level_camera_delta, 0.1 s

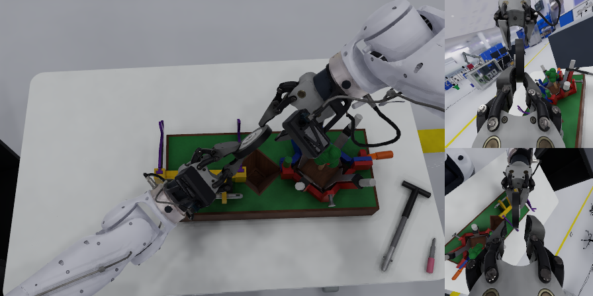R 85 675 327, -69 69 -21, -64 -46 62, 33. L 30 731 310, 80 -28 54, 60 46 -65, 13. Camera 1019, 0 92 39, 100 0 0

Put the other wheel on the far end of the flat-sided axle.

R494505498500500500501 L500500500500500500487
